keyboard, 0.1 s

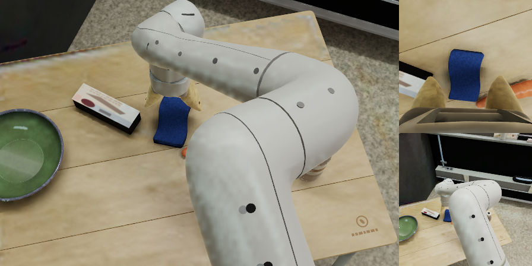R -56 1010 545, 0 100 1, 100 0 -9, 105. Camera 1071, 0 91 42, 100 0 0

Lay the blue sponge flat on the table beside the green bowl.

> x1
